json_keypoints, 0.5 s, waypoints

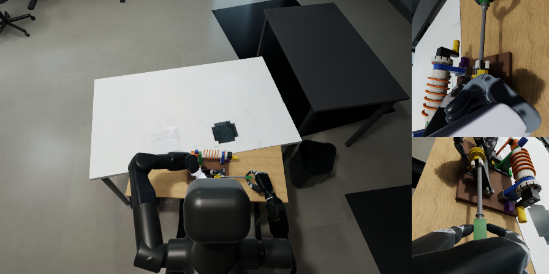R 393 -195 83, 37 74 -56, 86 -4 51, 16, tips -22 108 163, -23 145 179, -27 98 112, -47 103 114, -64 103 107. L 397 -36 82, 60 -54 -59, -72 -4 -70, 34, tips 48 107 158, 50 165 163, 42 111 103, 62 113 95, 77 117 89. Camera -90 27 1272, 52 -1 -85, -1 -100 0
{"right": {"points": [349.3, -284.2, 150.4, 378.0, -194.5, 73.9, 408.9, -195.9, 92.4], "thumb": [-21.9, 108.1, 163.0], "index": [-23.2, 145.4, 179.4], "middle": [-27.1, 97.8, 112.3], "ring": [-46.5, 102.8, 113.6], "little": [-63.5, 102.9, 107.1]}, "left": {"points": [324.7, 29.7, 152.2, 377.5, -36.7, 63.2, 416.1, -34.4, 100.7], "thumb": [47.6, 107.3, 158.4], "index": [49.5, 164.6, 162.8], "middle": [42.0, 111.1, 102.6], "ring": [61.7, 113.1, 95.2], "little": [77.4, 117.3, 89.0]}}

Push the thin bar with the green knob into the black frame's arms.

{"right": {"points": [350.7, -269.3, 151.8, 385.2, -179.5, 79.4, 402.4, -180.1, 89.6], "index": [-23.2, 144.9, 179.3], "middle": [-27.0, 97.9, 112.1]}, "left": {"points": [325.9, 31.3, 153.7, 391.3, -34.1, 76.6, 405.5, -33.3, 90.6], "thumb": [47.6, 106.6, 158.5]}}
